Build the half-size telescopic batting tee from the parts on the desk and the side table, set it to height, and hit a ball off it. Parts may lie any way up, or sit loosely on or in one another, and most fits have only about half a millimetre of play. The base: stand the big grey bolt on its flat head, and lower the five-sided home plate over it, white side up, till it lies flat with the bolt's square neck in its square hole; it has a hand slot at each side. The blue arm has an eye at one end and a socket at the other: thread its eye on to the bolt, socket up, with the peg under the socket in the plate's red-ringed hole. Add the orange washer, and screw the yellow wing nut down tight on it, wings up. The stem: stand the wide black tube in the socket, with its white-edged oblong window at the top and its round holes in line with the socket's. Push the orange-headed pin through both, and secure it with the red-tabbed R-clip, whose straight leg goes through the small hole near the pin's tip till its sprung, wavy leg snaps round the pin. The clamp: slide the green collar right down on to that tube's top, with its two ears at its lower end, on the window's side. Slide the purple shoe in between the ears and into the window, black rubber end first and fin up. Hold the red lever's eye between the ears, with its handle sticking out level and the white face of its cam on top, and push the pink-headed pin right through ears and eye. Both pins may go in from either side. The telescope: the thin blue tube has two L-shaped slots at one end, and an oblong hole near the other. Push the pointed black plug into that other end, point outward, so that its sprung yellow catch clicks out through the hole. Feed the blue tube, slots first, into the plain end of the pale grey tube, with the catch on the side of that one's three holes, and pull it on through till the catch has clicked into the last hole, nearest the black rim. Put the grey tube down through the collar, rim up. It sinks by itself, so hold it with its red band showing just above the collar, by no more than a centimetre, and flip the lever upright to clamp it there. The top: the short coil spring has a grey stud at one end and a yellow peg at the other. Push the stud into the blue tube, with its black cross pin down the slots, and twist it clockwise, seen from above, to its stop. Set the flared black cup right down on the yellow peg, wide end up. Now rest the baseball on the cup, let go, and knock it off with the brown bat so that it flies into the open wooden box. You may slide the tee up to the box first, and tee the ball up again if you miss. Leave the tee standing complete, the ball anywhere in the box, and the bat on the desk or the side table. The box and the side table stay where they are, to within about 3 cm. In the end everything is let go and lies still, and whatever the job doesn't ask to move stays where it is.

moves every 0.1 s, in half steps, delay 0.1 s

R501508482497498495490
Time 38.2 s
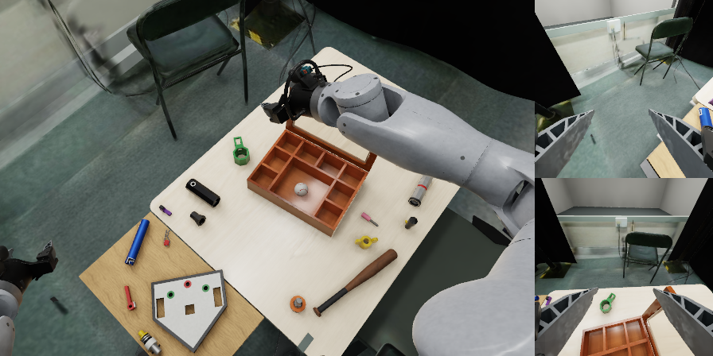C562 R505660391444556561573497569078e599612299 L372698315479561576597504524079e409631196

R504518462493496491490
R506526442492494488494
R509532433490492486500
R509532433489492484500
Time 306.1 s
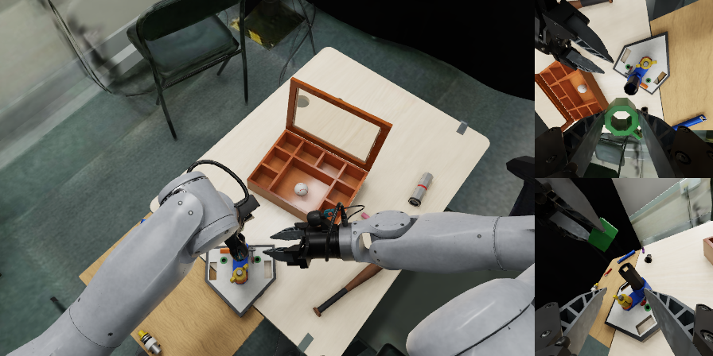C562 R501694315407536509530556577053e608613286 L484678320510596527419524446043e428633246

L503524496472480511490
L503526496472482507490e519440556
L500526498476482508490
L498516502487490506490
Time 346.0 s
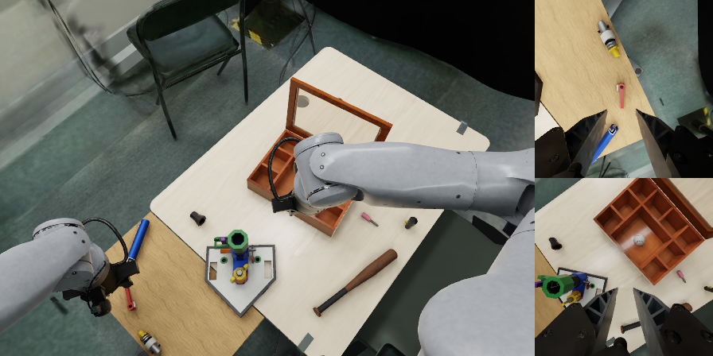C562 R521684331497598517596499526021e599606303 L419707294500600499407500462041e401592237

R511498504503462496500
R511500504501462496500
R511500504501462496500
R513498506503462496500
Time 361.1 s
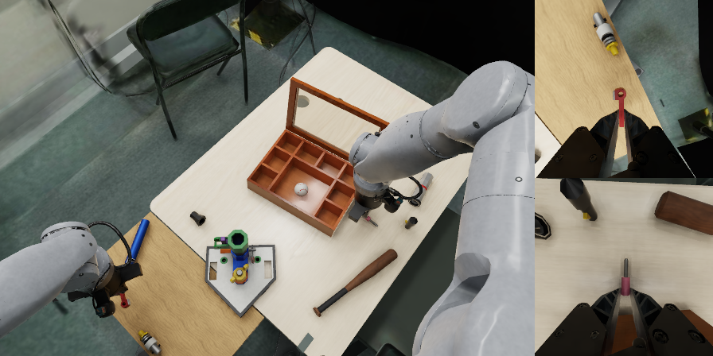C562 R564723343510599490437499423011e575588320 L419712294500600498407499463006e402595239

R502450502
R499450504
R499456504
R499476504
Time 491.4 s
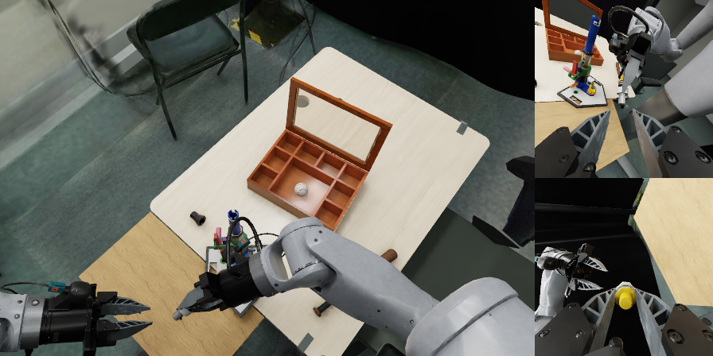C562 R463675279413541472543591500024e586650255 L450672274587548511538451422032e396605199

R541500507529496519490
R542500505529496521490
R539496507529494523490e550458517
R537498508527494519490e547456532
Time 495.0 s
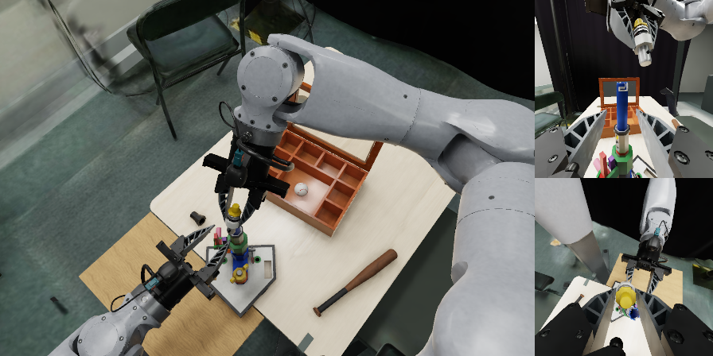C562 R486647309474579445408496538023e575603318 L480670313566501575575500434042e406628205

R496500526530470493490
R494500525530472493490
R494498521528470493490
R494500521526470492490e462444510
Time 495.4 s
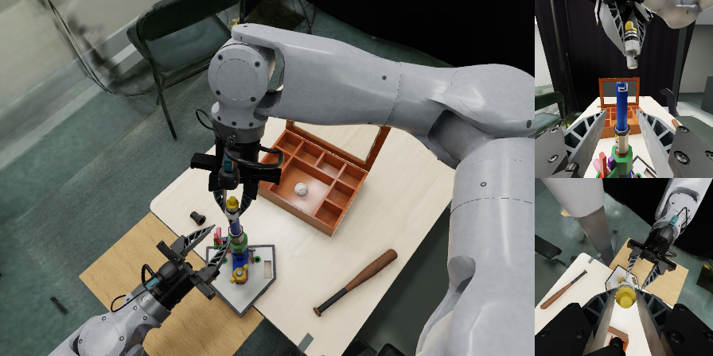C562 R486648314488590457402495517023e568592322 L480670313566501575575500434042e406628205

R494500523527472495490
R495504519523476496490
R496508510515480494490
R497508504509490497490e484462499
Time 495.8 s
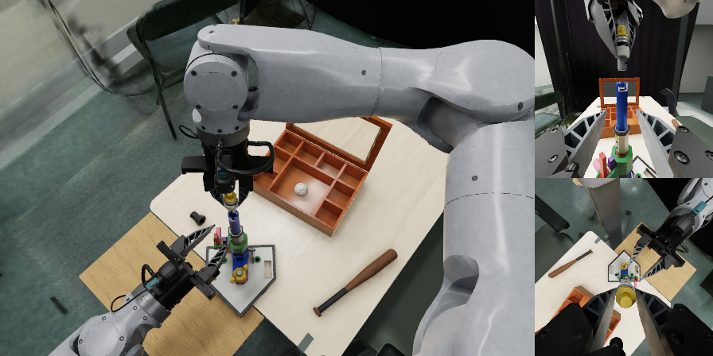C562 R486649318499596472400498498023e562584323 L480670313566501575575500434042e406628205

R498508502e490460498
R501508504
R500512500
R500516498500498498490
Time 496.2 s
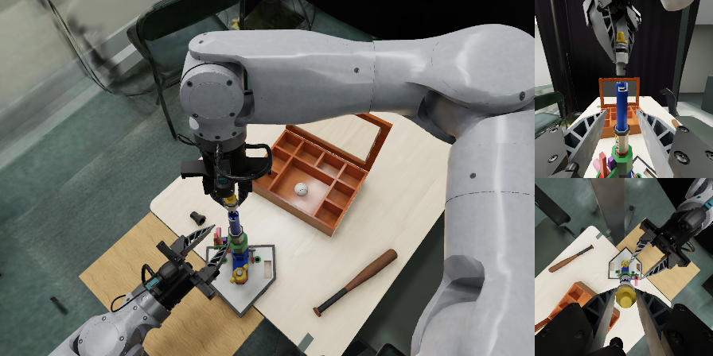C562 R485651319500597475400499495023e561579323 L480670313566501575575500434042e406628205

R500512498e488470498
R498508498e490470496
R499496506
hold
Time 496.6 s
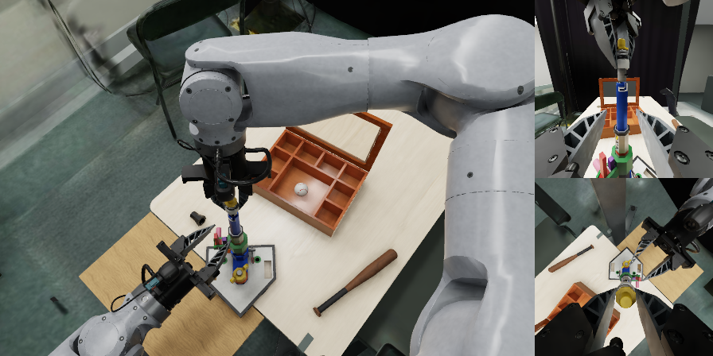C562 R486653318501597474400500494023e559576323 L480670313566501575575500434042e406628205

hold
hold
L508500512502504502489
L517500519502506502489
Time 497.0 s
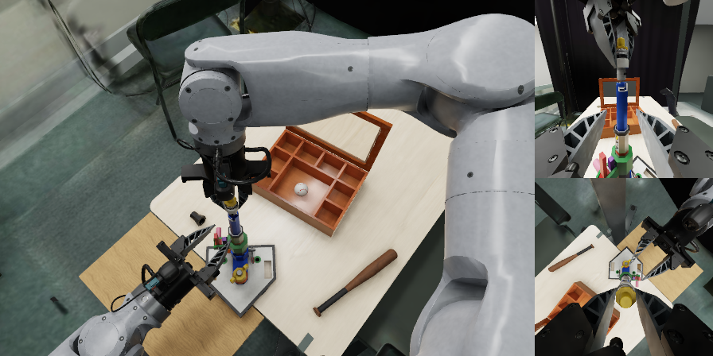C562 R486653319501597475400500494023e559576323 L481670313566500575575500434041e406628206

L513498518502506502493
L509498516
L508500515
L512500514
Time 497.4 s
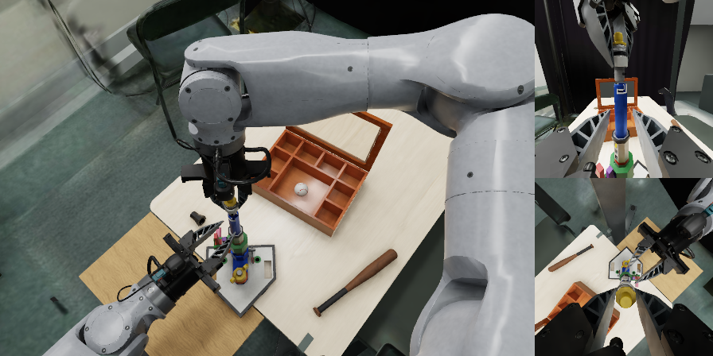C562 R485653318501597475400500494023e559576323 L483670316569500573573501431032e407629209

L509500516
L504500511
L502498511
L504500511
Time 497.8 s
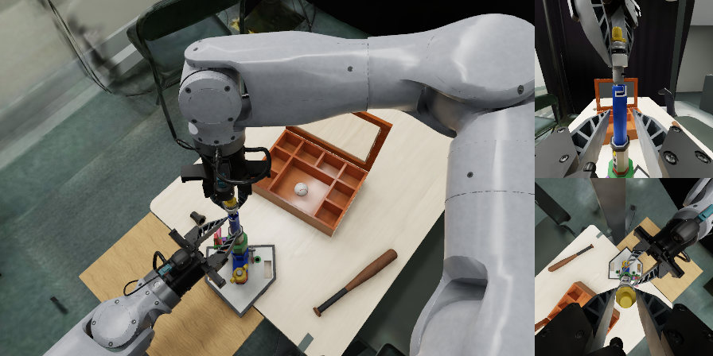C562 R485653318501597475400500494023e559576323 L485670318569500573573501431032e408631211

L506498511
L503500507
L499500504
L497500504
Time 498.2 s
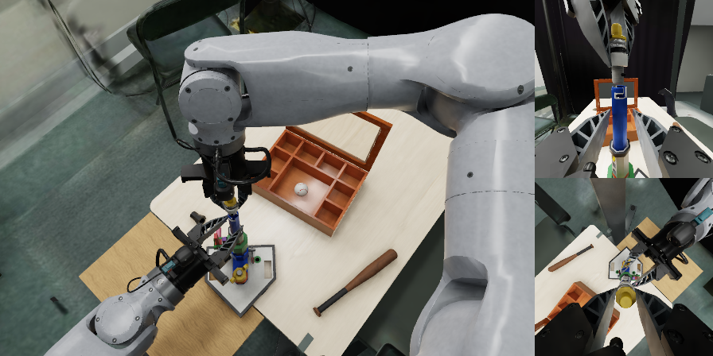C562 R485653318501597475400500494023e559576323 L487670319569500573573501431032e409631212

L497500504
L497500504
hold
hold
L498500500500500500467
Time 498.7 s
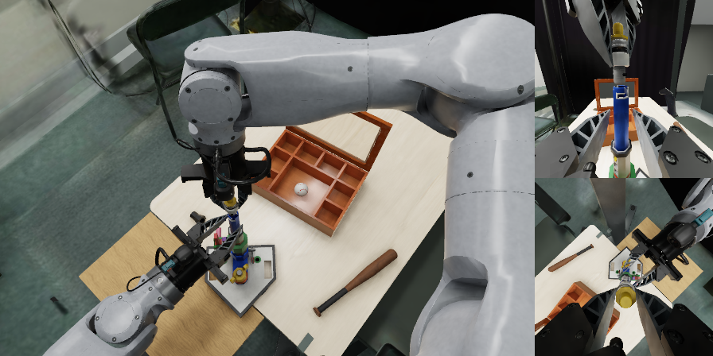C562 R485653319501597475400500494024e559576323 L486670320568500573573501432032e409631212

L500500500500500500467
L500500500500500500481
L500500500500500500480
L500500500500500500480
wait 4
R500502498
R502504498502500500490
R502508498
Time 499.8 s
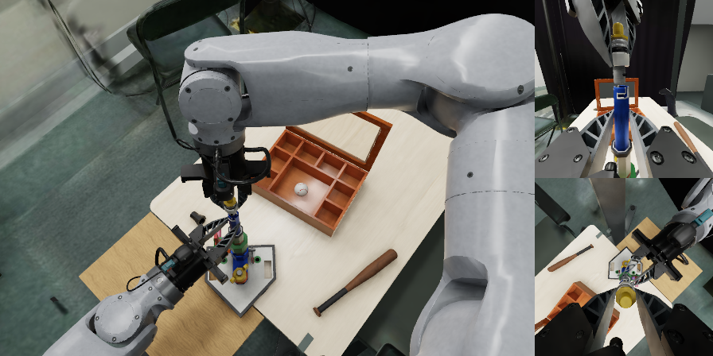C562 R485653318501597475400499494024e559575323 L486670320568501573573501432020e409631212

R502508498e495474495
R502508498e491468494
R502506502
R500506500
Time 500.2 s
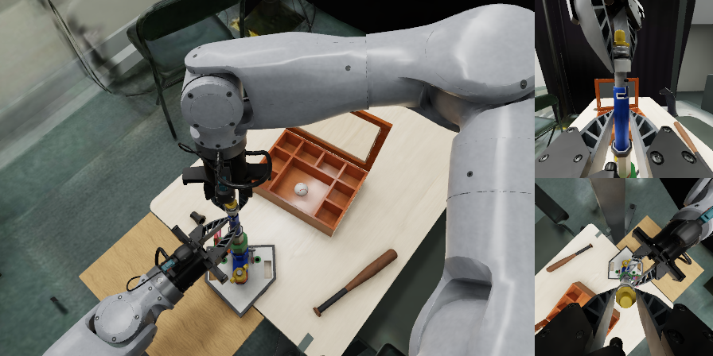C562 R486654318501597475400499495024e558572322 L486670320568501573573501432020e409631212

R500508498
R500506500e494486497
R500504500e494486497
hold
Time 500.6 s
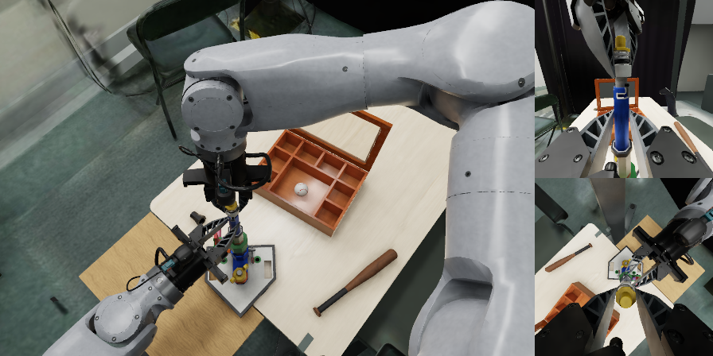C562 R485656318501597475400499495024e558571322 L486670320568501573573501432020e409631212

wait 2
R500502500
R500504500
R500506500
R500506500498498502490
R500506500e490484496
R500508500e489480496
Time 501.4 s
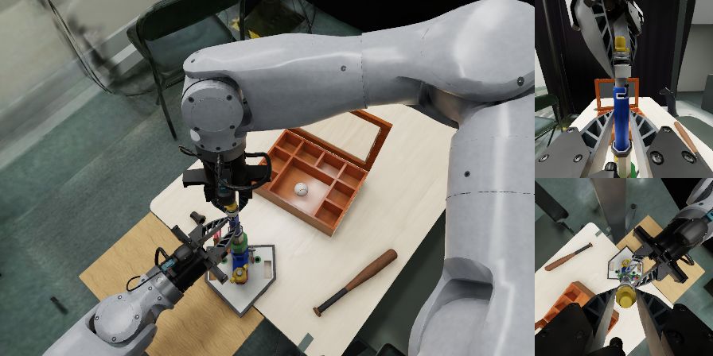C562 R485656318501597475400499494024e557570322 L486670320568501573573501432020e409631212

R500504502
R500506500
R500506500
R500508500
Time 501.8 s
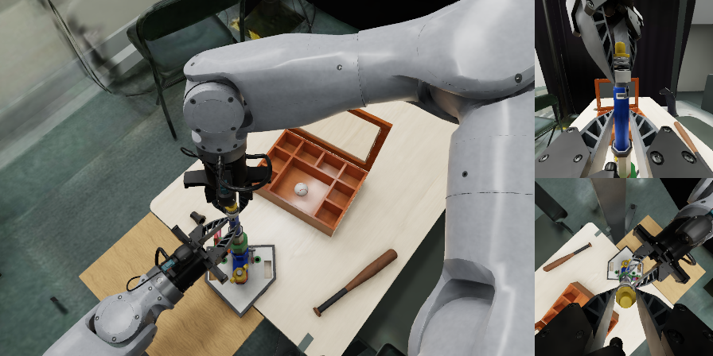C562 R485657318500597475400499494024e556568321 L486670320568501573573501432020e409631212

R498508500
R498510500e490492498
R500506500e492490499
hold
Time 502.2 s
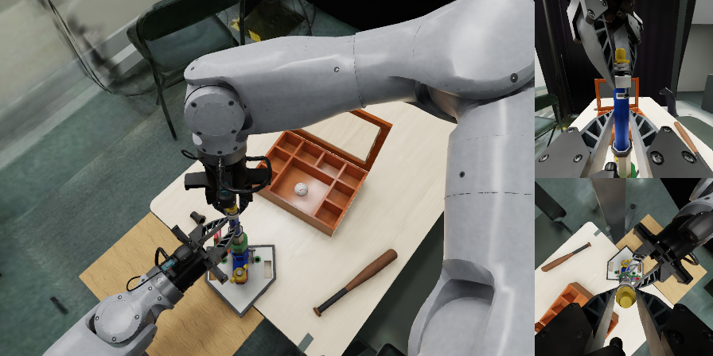C562 R485659318500597475400499494024e555568321 L486670320568501573573501432020e409631212

hold
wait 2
R500500500500506500490
R500500500500514500490
R500500500500524500490
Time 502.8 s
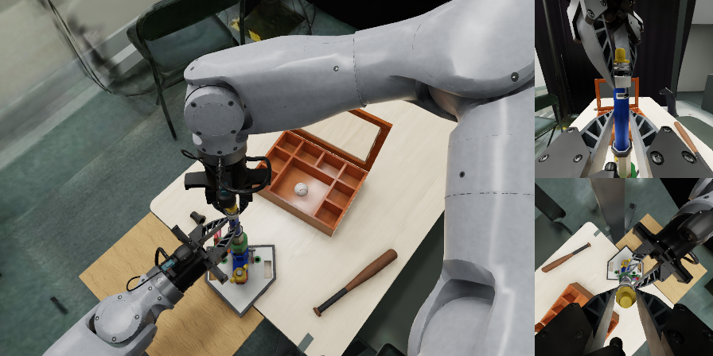C562 R485659318500597475400499496024e555567321 L486670320568501573573501432020e409631212

R500500500500530500490
R500500500500534500490
R500500500500536500490
R500500500500536500490
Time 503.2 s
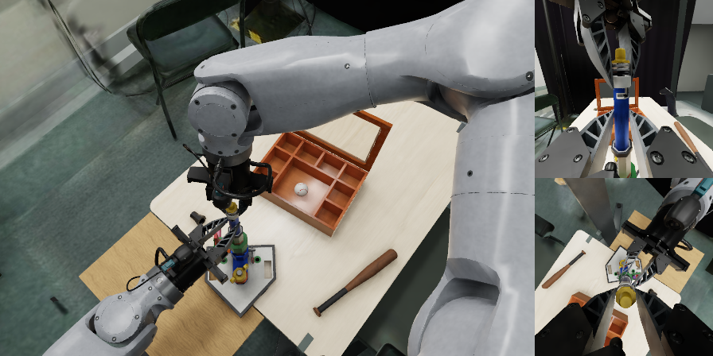C562 R485659318495597476402500518024e558567321 L486670320568501573573501432020e409631212

R500500500500534500490
R500500500500534500490
R500500500500536502490
R500500500500536502490
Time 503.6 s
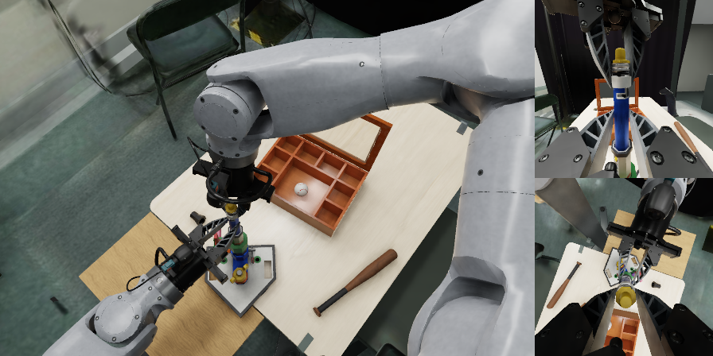C562 R485659318489597478410500543024e562567320 L486670320568501573573501432020e409631212

R500500500500536500490
R500500500500536500490
R500500500500536500490
R500500500500536500490
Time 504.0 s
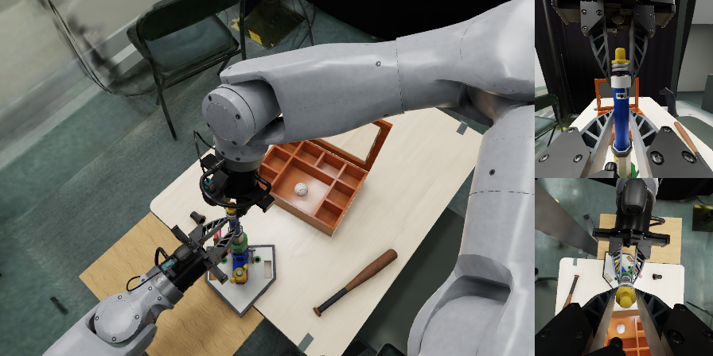C562 R485659318484597481424500565024e567568319 L486670320568501573573501432020e409631212

R500500500500536502490
R500500500498534502490
R500500500498532500490
R500500500500524500490
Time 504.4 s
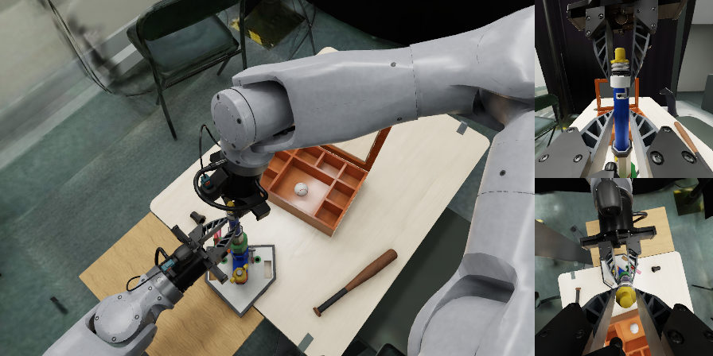C562 R485659318480597486443500582024e571569319 L486670320568501573573501432020e409631212

R500500500500518502490
R500502500500510502490
hold
hold
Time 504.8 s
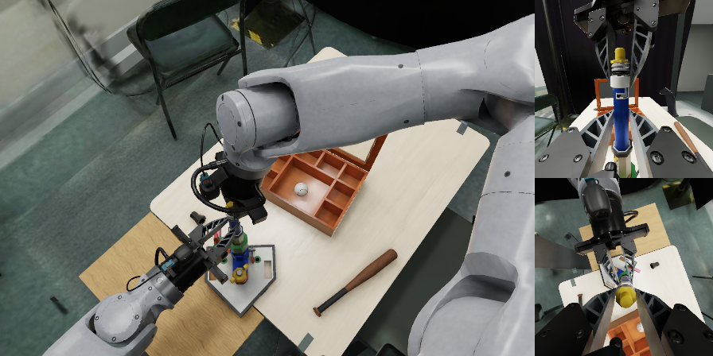C562 R485659318478597488452500588024e573571319 L486670320568501573573501432020e409631212

hold
R500500502500500500514
R500500502500500500514
R500500500500500500512
hold
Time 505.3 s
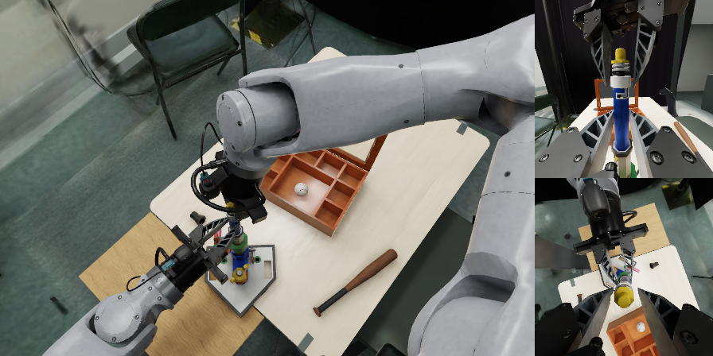C562 R485659319477597488452499588035e573571319 L486670320568501573573501432020e409631212

hold
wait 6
L500500500500500500514
L500500500500500500512
L500500500500500500510
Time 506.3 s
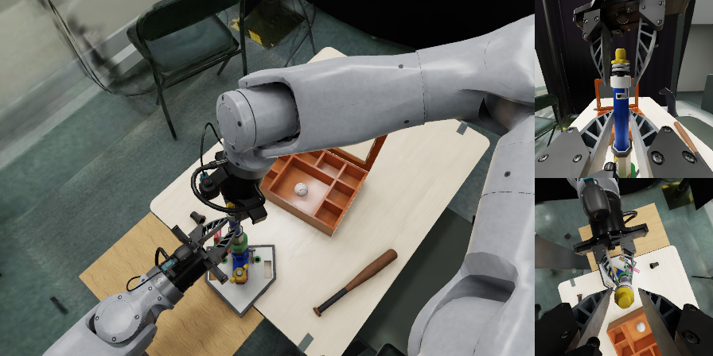C562 R485659319477597488452500588036e573571319 L486670320568501573573501432025e409631212

hold
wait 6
R500484500 L490500488
R500468500 L477500478
R501442504501500506519 L463508469494494499521
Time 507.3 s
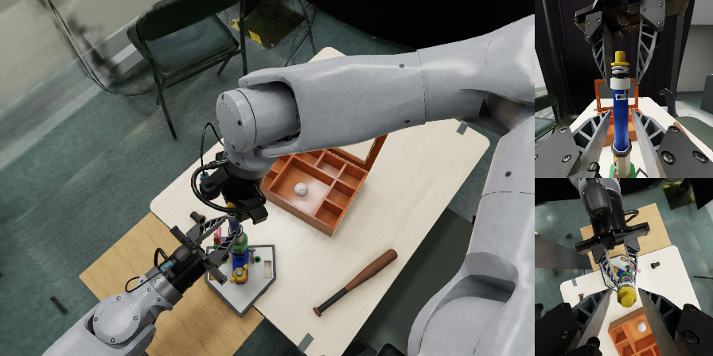C562 R485657318478597487452501588036e573571318 L485669319569500573573501431030e408630211

R504428503500500510519 L455512466490488498521
R501450504503500509511 L470510477492492499512
R508466499501498520500 L475514490486486500500
R520468491498498534500 L474520498478476498500
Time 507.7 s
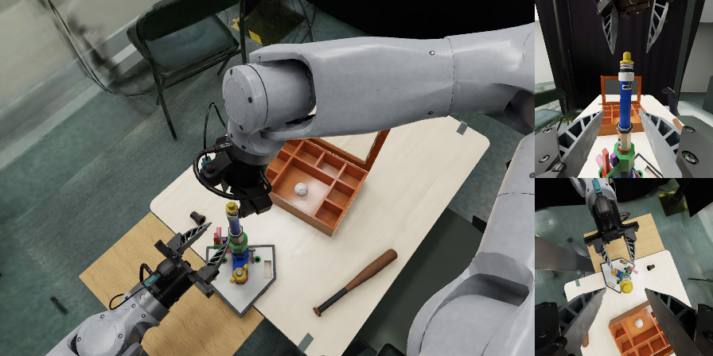C562 R486647318472595487451498587055e580569315 L478671314564504577577497436050e406627205

R529464495497500540500 L470522497474472498500
R529466495497500540500 L470522497472474497500
R528470493497500540500 L470520497474474498500
R528474491497500540500 L470520497474472498500
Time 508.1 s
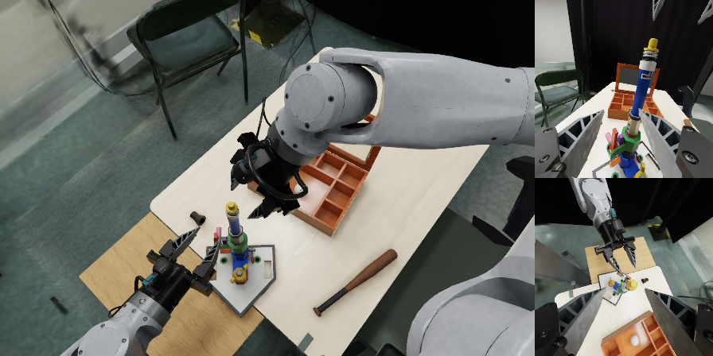C562 R491641315448584484450485586055e598577305 L472676314548518586588486454050e405625201

R528482489495504540500 L472522497474472498500
R528490489493506539500 L472520497474472498500
R521524483488512534500 L472520497474474498500
R516554478483516530500 L474520500476474498500
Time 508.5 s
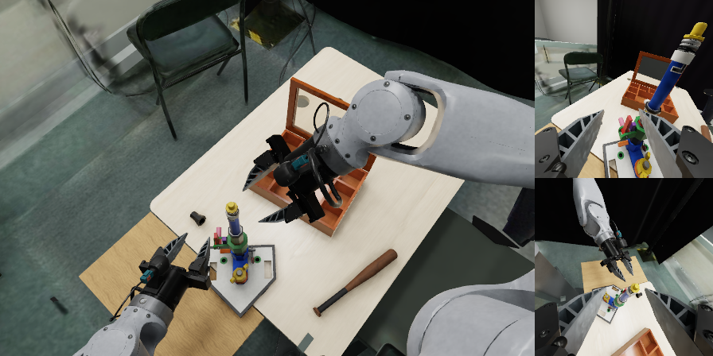C562 R495638313427566483457474587055e611588291 L466680314530535589595477477050e404625199

R509572473481516519500 L476516500480476499500
R504576478482518509500 L486512500482482497500
R500576478483514505500 L486512500484484497500
R501550482489508502500 L490506500490490498500
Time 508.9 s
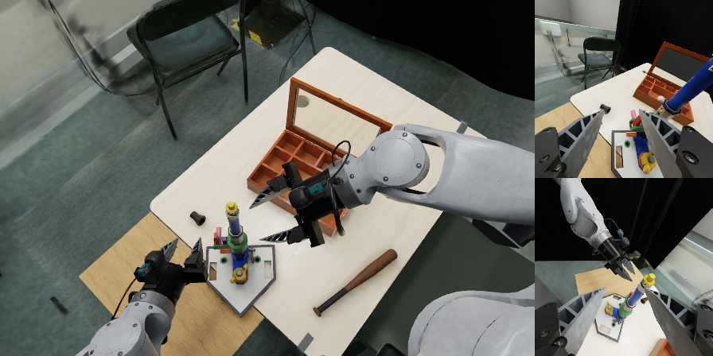C562 R496651309417554486471479593055e615592284 L461684314516548586597474497050e405626200

R501552484489508502500 L490506500490488498500
R495560483487512506500 L484512501486484500500
R500578476483514503500 L486512502484484497500
R501554482490508500500 L492506501490490498500
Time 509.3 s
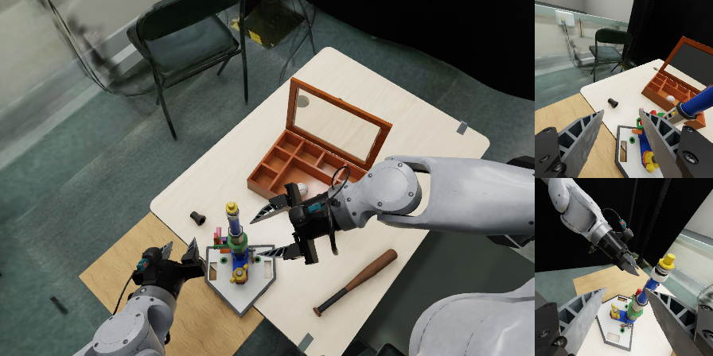C562 R495662306413549489480486597055e613591288 L457687314508556582596474509050e406627201

R501554482490508500500 L489504502490488500500
R494560485487512506500 L486510502486484500500
R498580473483512503500 L485508506486484498500
R502558478490506500500 L489504504490490498500
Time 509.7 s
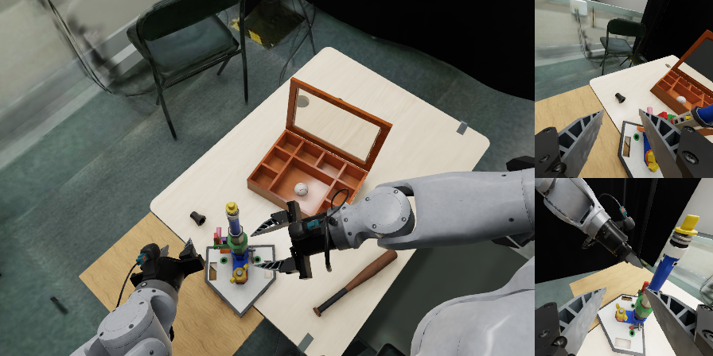C562 R494673304411544493489493599055e607591297 L455689313500564577594474521050e407629204

R501558480490510500500e465520537 L483506503488486500500
R496566489487522502500 L477512502482480499500e515520517
R499566480488518500500 L483508505486484498500e515520517
R498554486490520498500 L481514503484480497500
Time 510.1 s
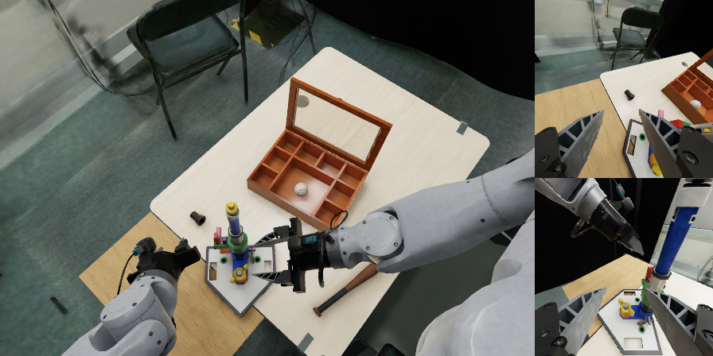C562 R494684302410543501501500600055e599594305 L451691314492572569591476534050e409632207

R495546505494532499500 L474522498476474498500
R495542507494536497500 L473520502474472498500
R493538505495536495500 L470516507476472498500
R492530509497536495500 L472516507476472498500
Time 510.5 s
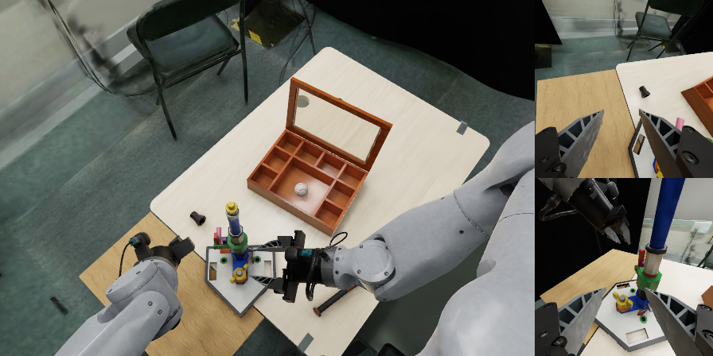C562 R494693305413544521525503597055e592602309 L446696313482583553582483554050e413635214

R490526509497534495500 L470516507476472498500
R490526509497534495500 L473516505478474498500
R490522509497530495500 L475514506480478499500
R492516501496520497500e482534497 L485508506486484498500
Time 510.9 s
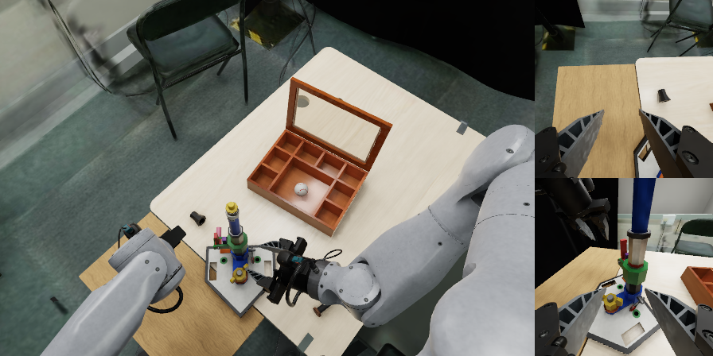C562 R493698309423548543550502587055e586609311 L440700313475591534570493571050e417638222

R491512503498518500500e487530496 L489504506492490499500e495484528
R497514506500518498500 L491504503494492501500e490480523
R495512505498516498500 L486502502495494503500
R495510505498516498500 L490502500496494501500
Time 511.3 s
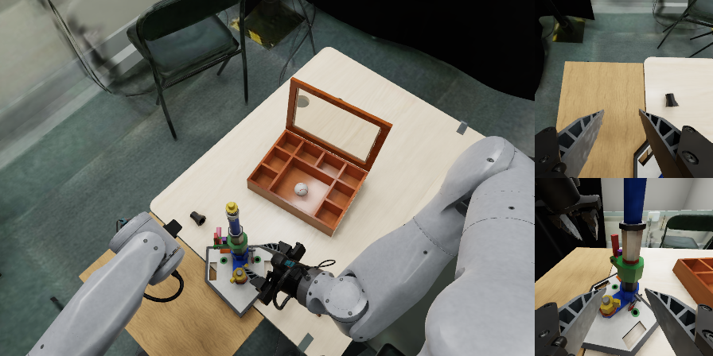C562 R492701311431549553561502579055e582615311 L438701313473593526565497576050e417636228

R495510507500516498500 L496502499
R495512507500516498500 Le488482512
R495508503500510498500 Le486482510
R496502499 L491498503
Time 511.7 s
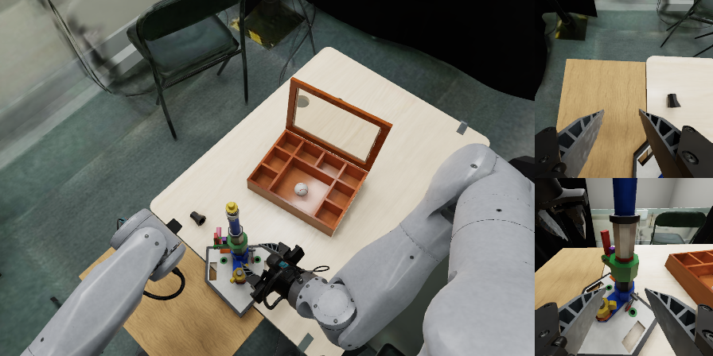C562 R492702312438550560570501572055e579619311 L438702313473593524563498578050e417635229

L496500501
hold
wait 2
R488510512500500500495
R478518521500500500495
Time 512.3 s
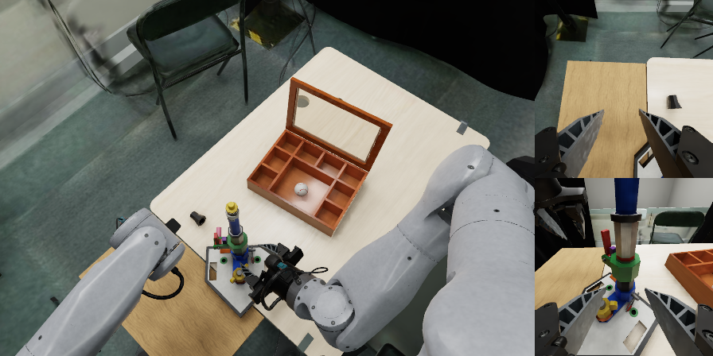C562 R491703313439551560570501571054e578620311 L438702313473593524563499578050e416634230

R479514519
R481510515
R481510515
R482510513
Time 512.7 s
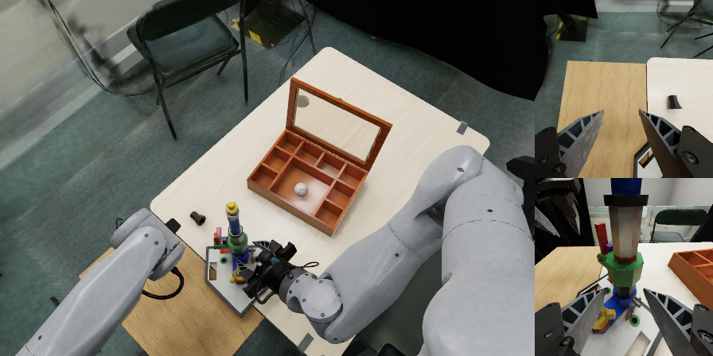C562 R488706316439551560570500571050e575621311 L438702313473593524563499578050e416634230

R486508512
R488506508
R490504509
R488506508
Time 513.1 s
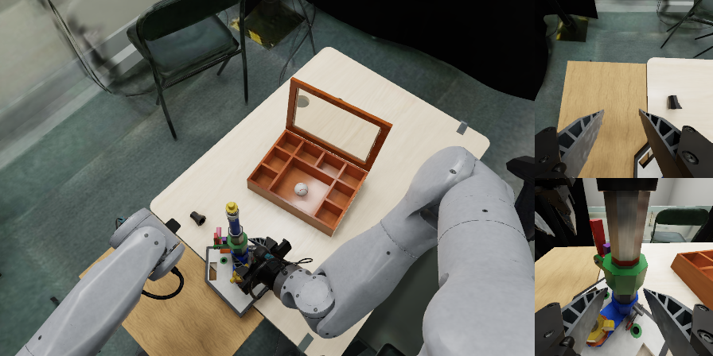C562 R485708318439551560570500571050e573622312 L438702313473593524563499578050e416634230

R490506510
R491504507
R495502503
hold
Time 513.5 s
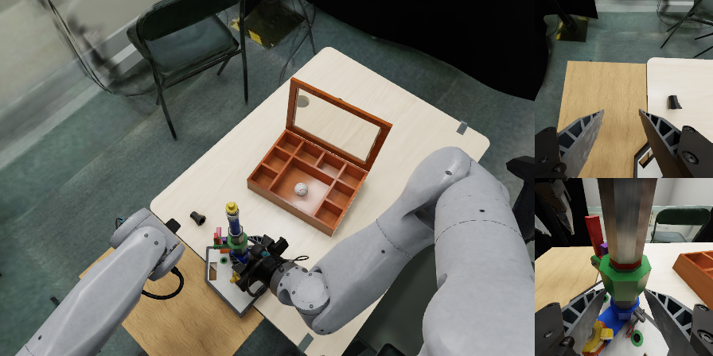C562 R484709320439551561570500571050e571623312 L438702313473593524563499578050e416634230

hold
hold
R498500500500500502460
R500500500500500502460
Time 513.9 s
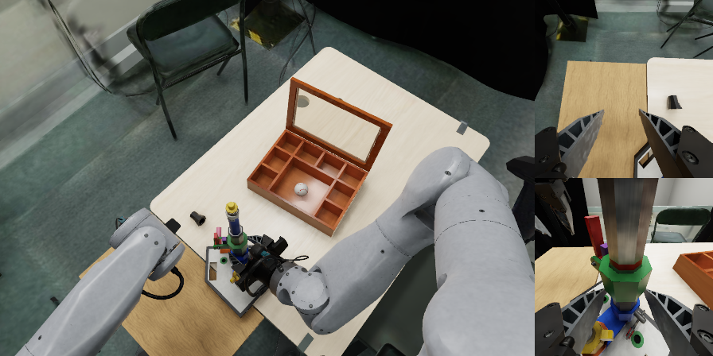C562 R484709320438550561570501571044e571623312 L438702313473593524563499578050e416634230

R500500500500500500463
R500500500500500500468
R500500500500500500468
R500500500500500500468
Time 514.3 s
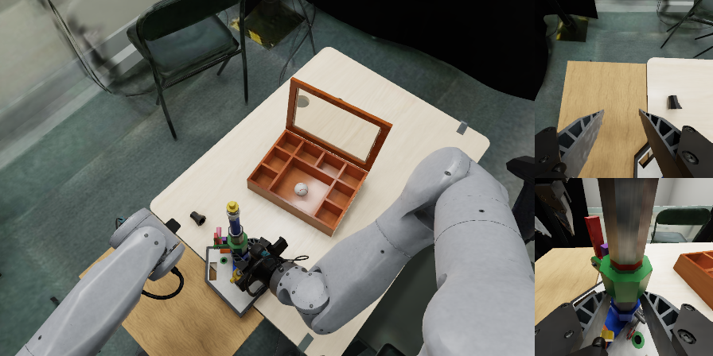C562 R484709320438550560570501571033e571623312 L438702313473593524563499578050e416634230

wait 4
R513500508500506500490
R525500519500512500490
R536500528500516498490
R541500531500516498490
R543500532500516500490
